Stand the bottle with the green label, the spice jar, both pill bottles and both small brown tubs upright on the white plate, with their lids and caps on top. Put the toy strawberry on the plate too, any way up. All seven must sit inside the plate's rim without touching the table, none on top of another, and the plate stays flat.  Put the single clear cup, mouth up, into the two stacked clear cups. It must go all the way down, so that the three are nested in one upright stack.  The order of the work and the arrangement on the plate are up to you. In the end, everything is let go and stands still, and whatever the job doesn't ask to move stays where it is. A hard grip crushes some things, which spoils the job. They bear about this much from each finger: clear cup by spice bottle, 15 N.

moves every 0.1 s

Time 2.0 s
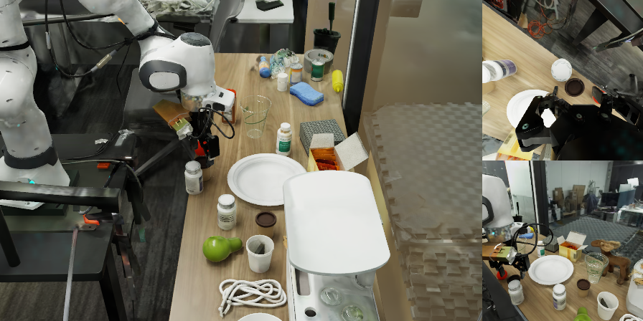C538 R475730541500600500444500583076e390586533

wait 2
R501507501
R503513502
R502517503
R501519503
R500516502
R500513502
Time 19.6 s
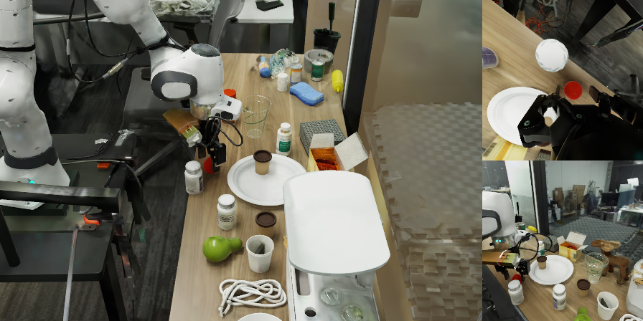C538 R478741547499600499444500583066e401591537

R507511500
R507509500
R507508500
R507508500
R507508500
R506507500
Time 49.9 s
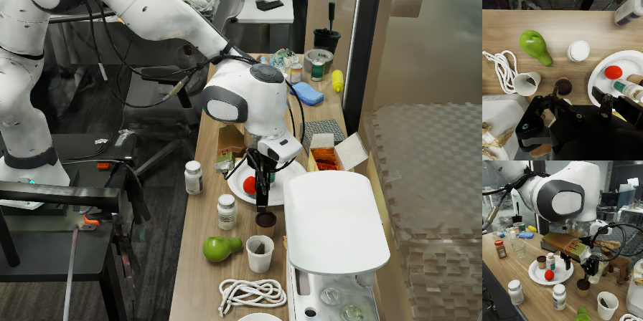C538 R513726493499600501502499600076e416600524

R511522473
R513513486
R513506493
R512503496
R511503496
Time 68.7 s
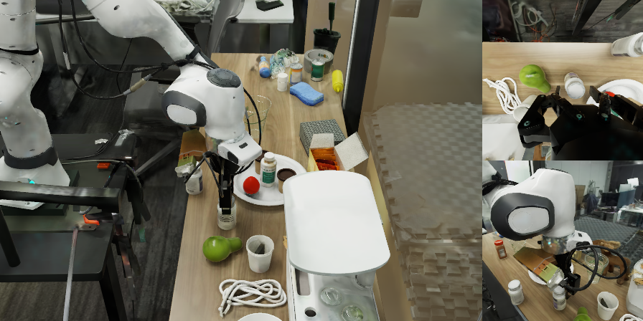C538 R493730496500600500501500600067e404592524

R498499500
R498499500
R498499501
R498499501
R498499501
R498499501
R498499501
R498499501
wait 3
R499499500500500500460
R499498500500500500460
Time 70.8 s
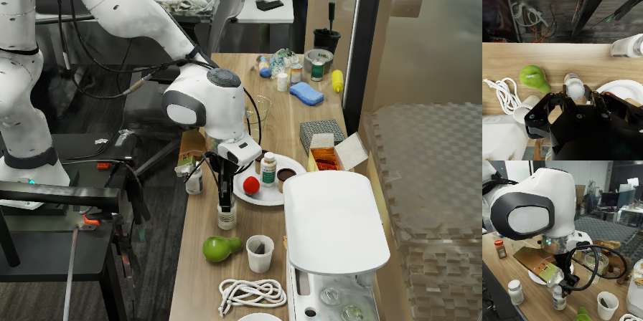C538 R493729496500600500501500600040e404592524

hold
hold
R501483501500502500490
R503466502
R517452513500517500490
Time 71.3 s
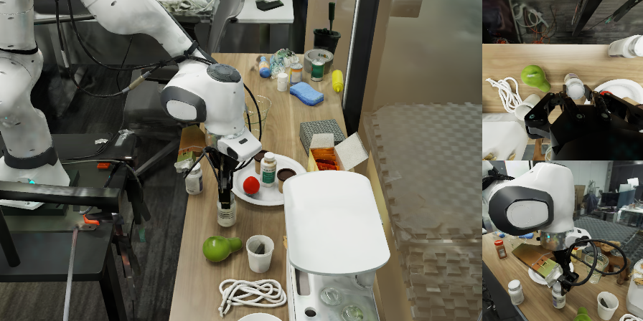C538 R493725497499600500503500600040e402591525

R531443523500531500490
R545453534500543500490
R553468539500550500490
R555487539500550501490
R556501536500549502490
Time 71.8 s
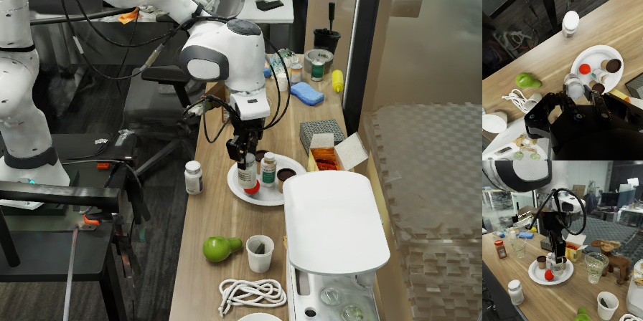C538 R507708512502600500555499584040e399590529

R551512528500539503490
R546518522500529503490
R534518511500517502490
R524514503501510502490
R516510499501505502490
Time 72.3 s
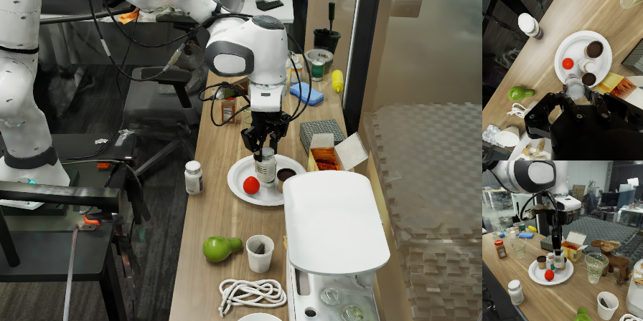C538 R517711519501600499576500565040e408594533

R511507498501503501490
R510505499
R509506501
R508506501
R506506501
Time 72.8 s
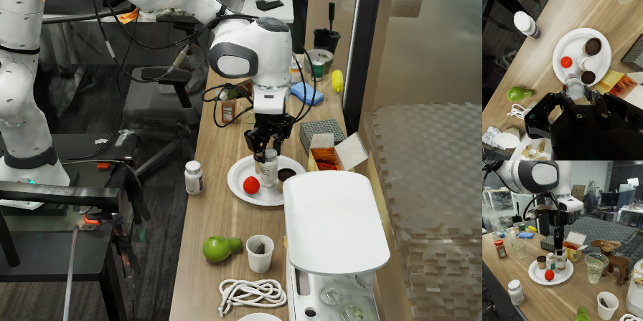C538 R519712519500600500578500563040e410596533

R504504500
R501501500
hold
R498498500
R498498500
R498498500
R498498500
R498498500
R498498500
R498498500
R498498500
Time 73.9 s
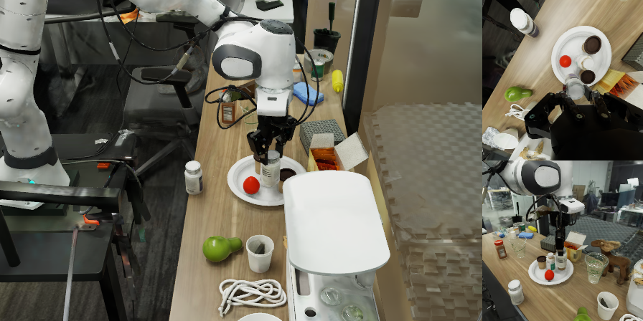C538 R520713519500600499578500563040e412597533

R498498500
R498499501
R498500501
R498500501
R498501500
R498501500
R499510501
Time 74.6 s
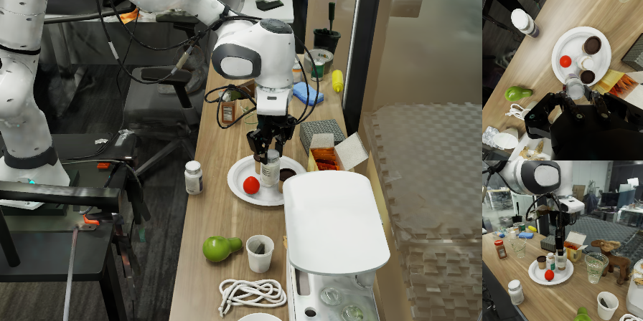C538 R520712519500600500578500563040e412597533

R500518501
R502525501
R505531502
R508533503
R509534505
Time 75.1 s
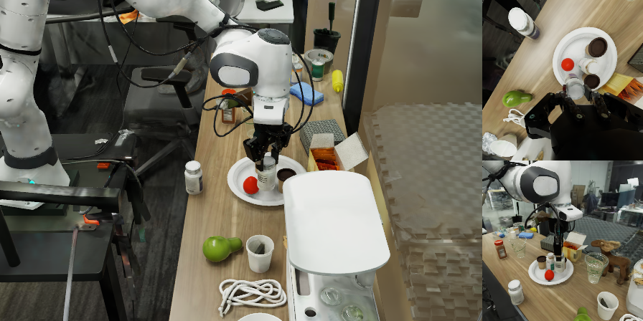C538 R518719519498600500578501563040e413598534

R510531507
R510527508
R509522507
R508519506
R507515504
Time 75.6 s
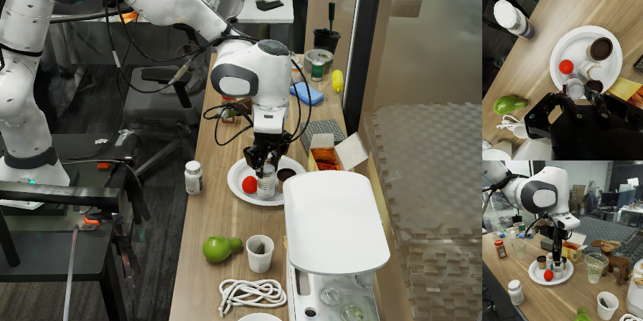C538 R518726522498600500577501563040e416600535

R507513503
R508511502
R508509502
R508509502
R508509502
R508509502
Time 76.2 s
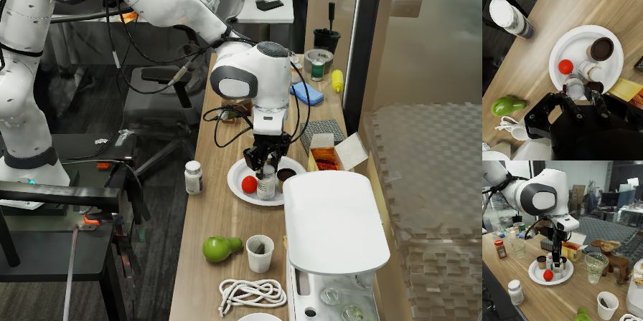C538 R518727522499600500577501564040e417600535

R507508502
R505506501
R504502500
R503499499
R503498499
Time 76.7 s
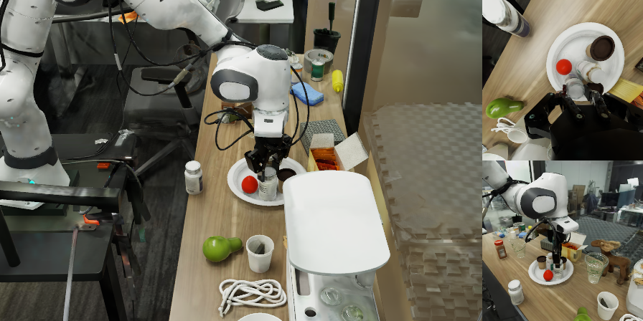C538 R519729523500600500577500564040e418601535

R503499499
R502499499
hold
hold
hold
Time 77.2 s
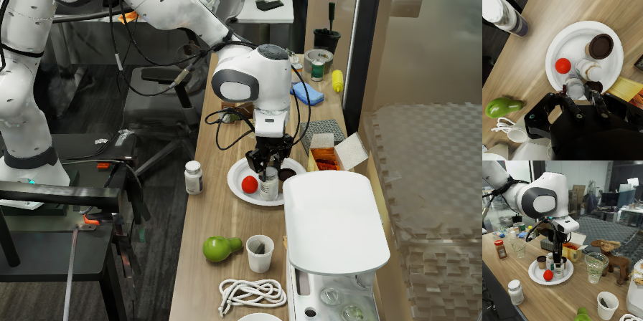C538 R520729522501600500578500563040e418602535

hold
hold
R499499500500500501515
R499499500500500501515
R499499500500500501515
R499500500500500501508
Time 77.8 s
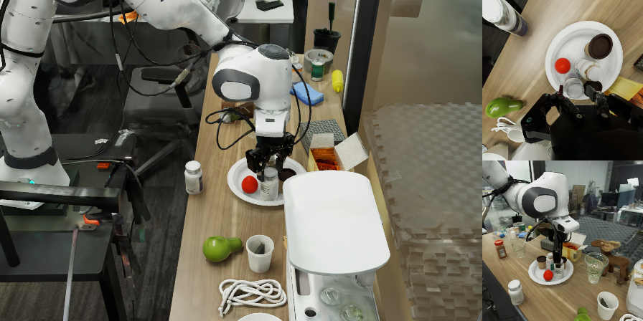C538 R520729522500600500578500563055e418602535

hold
hold
hold
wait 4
R499483500
R499467500
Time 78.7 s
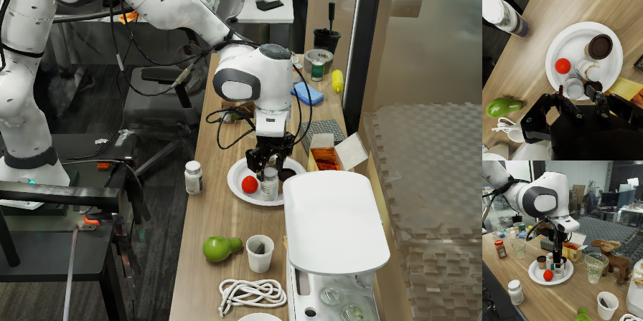C538 R520728523499600500578501563055e417601535

R478456502500499500500
R456449504500498499500
R429463508500496499511
R409478511500495500511
R398497514500495500509
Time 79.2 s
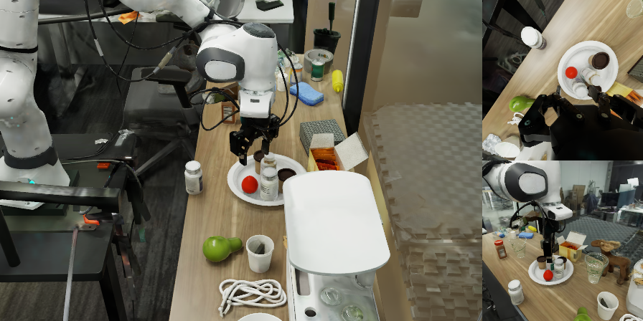C538 R506717524498600500576502565065e404592533

R397508515500495498500
R405514514501496497500
R414514513501496496500
R430511511501497496500
R444508510501497496500
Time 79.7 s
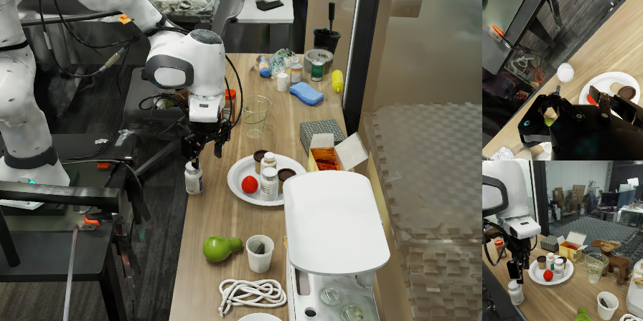C538 R478723527496600499573503568066e387585530

R463503508501498496500
R478499506501499496500
R488497504501499496500
R492497503500499496500
R493498503500499497500
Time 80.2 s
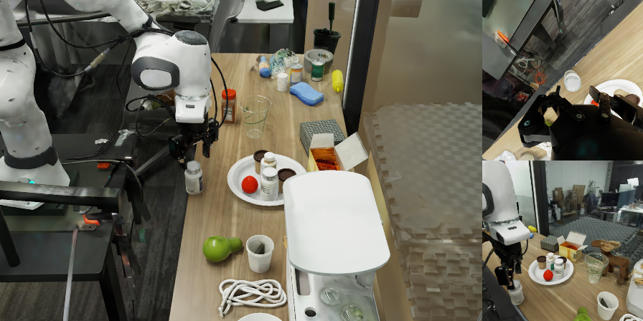C538 R472723528497600500572502569066e381584529

R493498503500499497500
R494498503
R495498501
R497498500
hold
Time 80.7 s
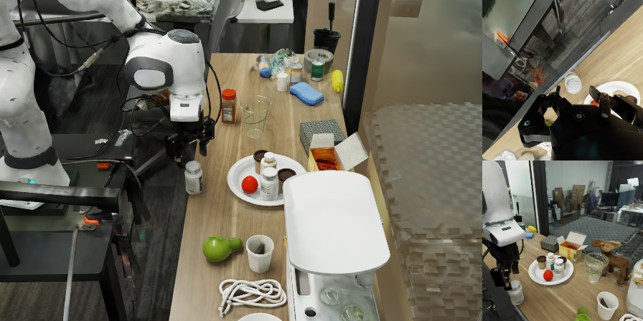C538 R470723528500600500572500570066e378583528

hold
R502501500
R502502500
R502502500
R502502499
R502502499
R502502499
R502502499
R502502499
R502501499
R502501499
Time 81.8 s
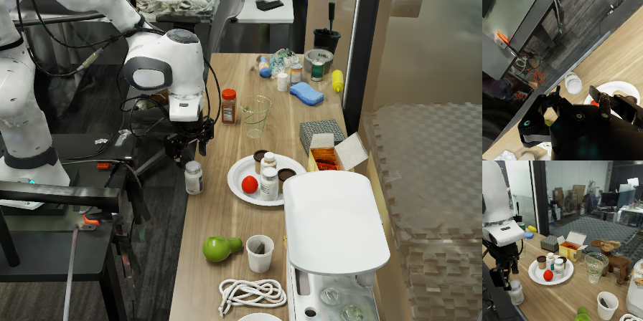C538 R470723528500600500572500570066e378583528

R502500499
R502500499
hold
hold
hold
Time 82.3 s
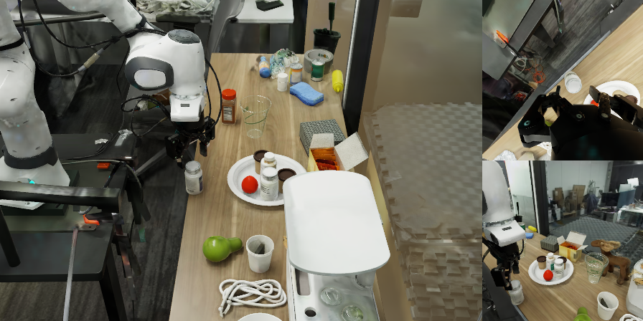C538 R470723528500600500572500570066e379583528

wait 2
R500506500
R501513500
R502517500
R501519500
R499516501
R498512502
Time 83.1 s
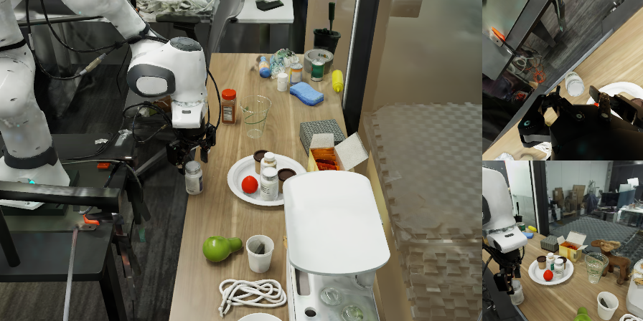C538 R471728528499600498572502570066e383584529

R498507503
R499503503
R499501503
R499500503
R499500503
R499500503
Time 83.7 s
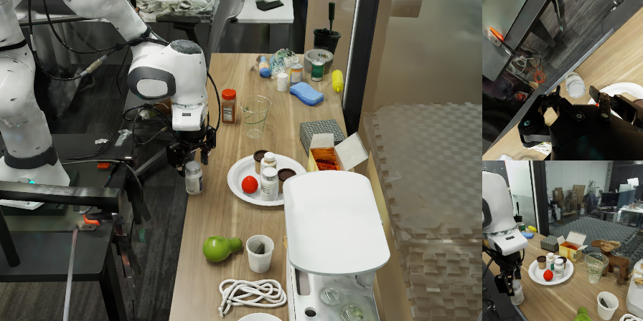C538 R471729528499600499572501569066e385585530

R499500503
R498500503
R498500502
R498500502
R498500502
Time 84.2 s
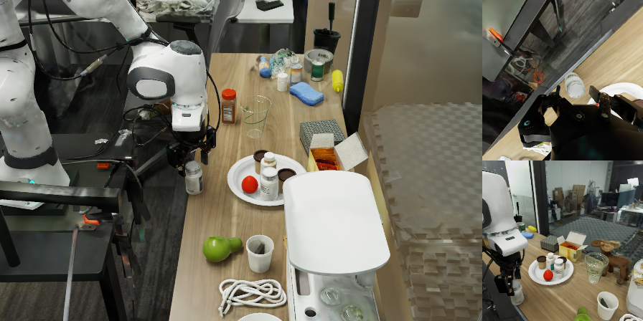C538 R471729528499600500572501569066e385585530

R498500502
R499499501
R499499501
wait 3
R500499500501500500460
R500499500501500500460
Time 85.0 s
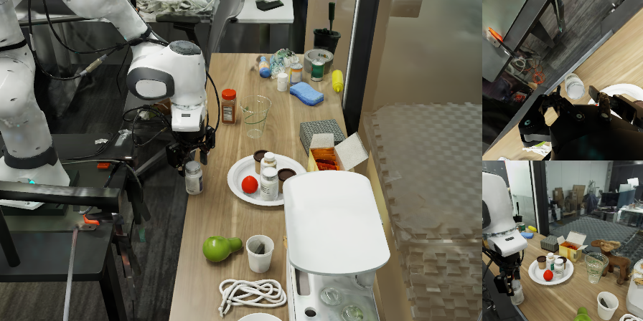C538 R470729528499600500572500570060e385585530

R500499500500500500461
R500499500500500500470
R500499499500500500479
R499499499500500500485
R499499499500500500485
R499499499500500500486
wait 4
R501484499
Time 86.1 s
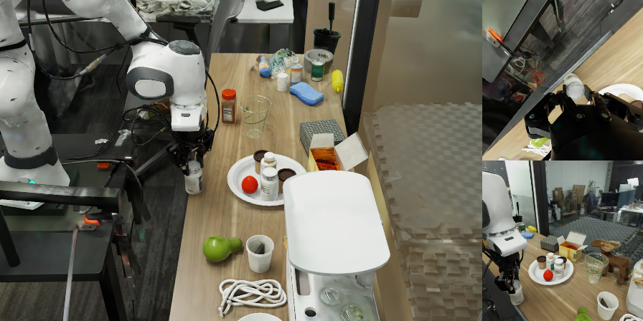C538 R470729529500600500572500570040e384584529

R502469500
R518453505
R535443509
R556451516
R569464521
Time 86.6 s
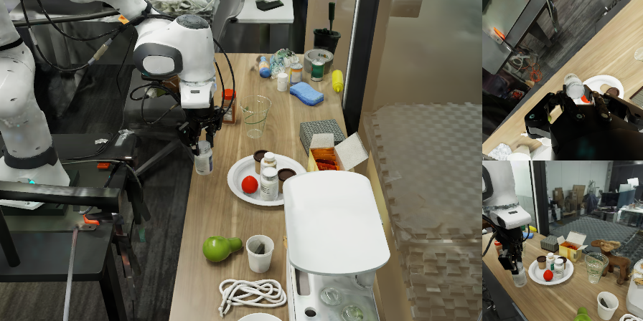C538 R479712531502600502570497571040e378583529

R571485523498502502490
R571502524498503504490
R561516520498503505490
R552521517498503505490
R536520511499503504490
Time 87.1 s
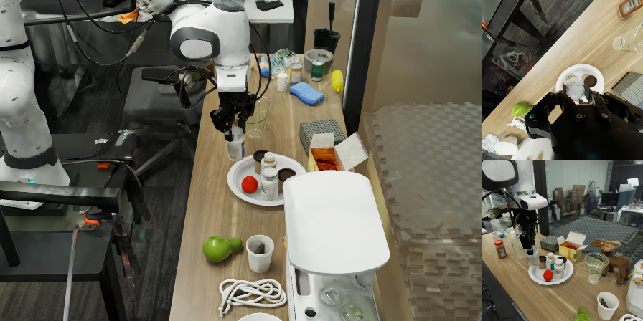C538 R499709538503600501570497571040e391586533

R523515508499503504490
R513509506499502503490
R509506506499502503490
R507504506500502502490
R506505506500502502490
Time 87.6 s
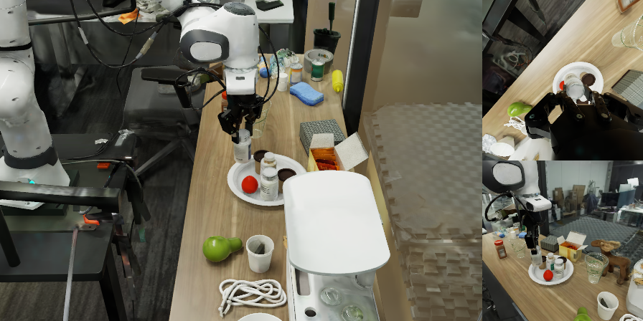C538 R502711539501600501571498571040e396588534

R505506505
R504505504
R503504502
R502502500
hold
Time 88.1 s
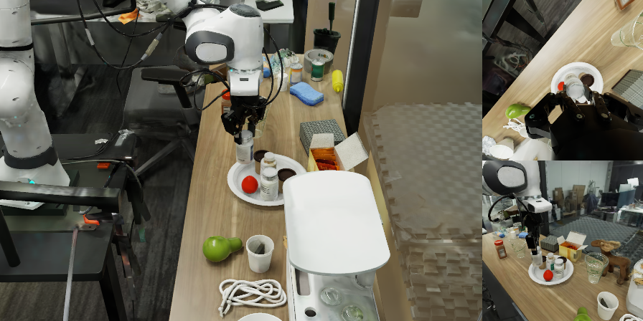C538 R504712540500600500572500570040e399589535

R499498499
R498498499
R498498499
R498498499
R498498499
R498498499
R498498499
R498498499
R498498499
R498498499
R498499499
R498500500
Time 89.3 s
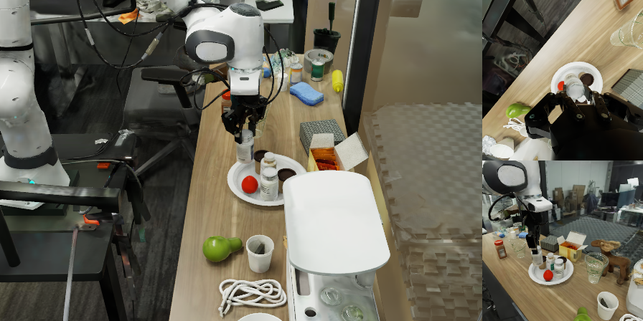C538 R504712540500600501572500569040e398589535

R498501500
R498501500
R498501500
hold
hold
hold
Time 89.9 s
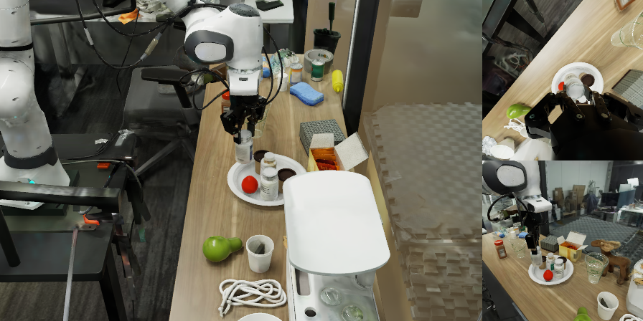C538 R503712540500600501572500569040e398589535

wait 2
R502509500
R504518500
R505526500
R508532499
R511534499
R513534498
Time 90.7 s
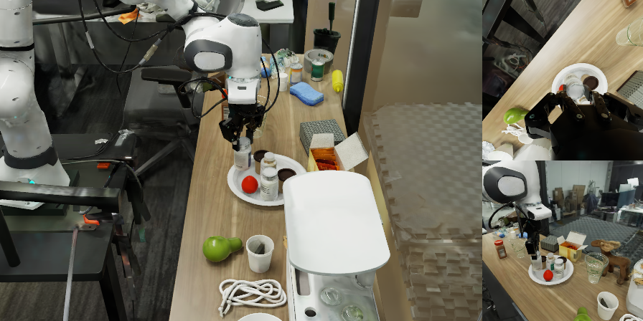C538 R502719540499600501573500569040e401591536

R515531498
R516527498
R515522498
R515518499
R514515500
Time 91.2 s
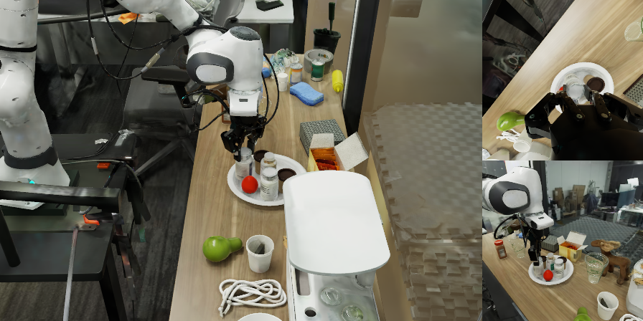C538 R503726539499600500573500569040e406593537

R514513501
R513510501
R513509501
R512508501
R512508501
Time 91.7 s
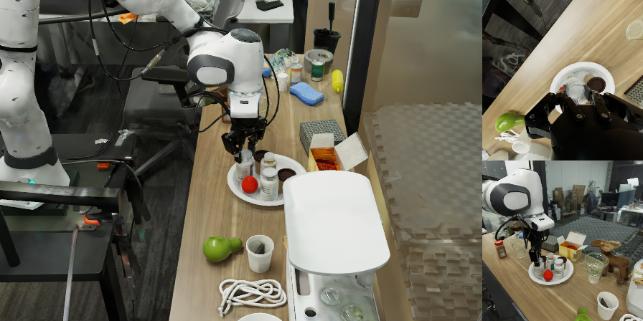C538 R504727538500600500573500569040e407594537

R512508502
R511507501
R508506501
R505503500
hold
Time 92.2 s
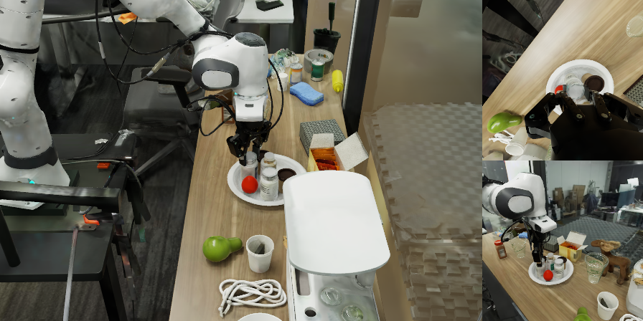C538 R507729539500600500572500570040e410595538

hold
R498499500
R497499500
R497499500
R497499500
R497499500
R497499500
R497499500
R497499500
R497499500
R497499500
R498499500
R498498501
R498498501
R498498501
R498498500
R499498500
hold
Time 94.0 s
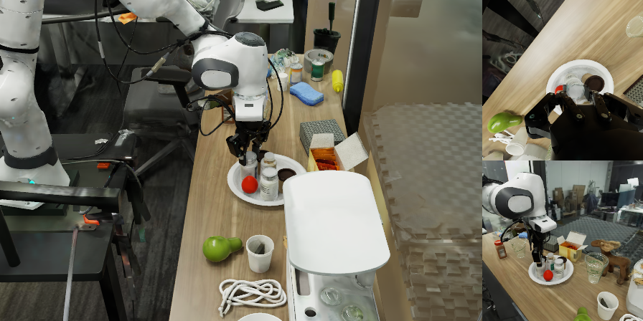C538 R506729539500600501572500570040e409595538

hold
hold
hold
hold
R500501500499500501516
R500501500499500501516
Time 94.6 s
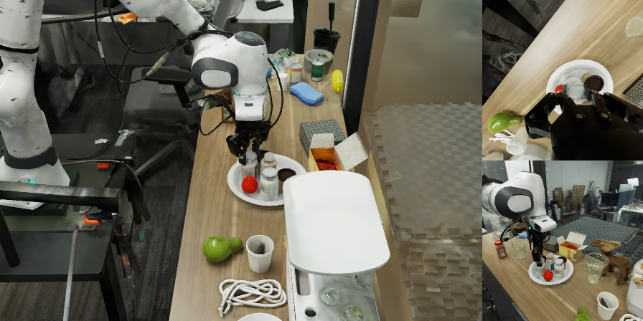C538 R507728539500600501572499570043e409595538

R500501500499500501516
R500501500499500501509
hold
hold
hold
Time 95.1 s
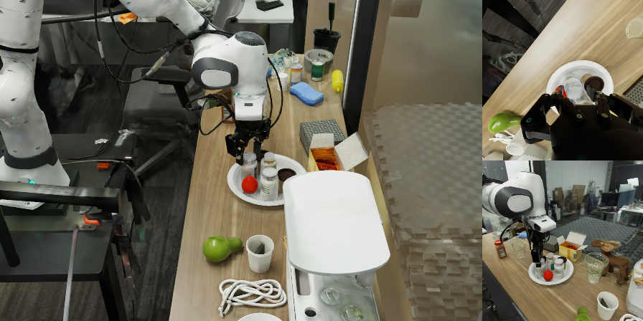C538 R506728539500600501572500570056e409595538

R502500499
R502500498
R503500498
R503500499
R502501499
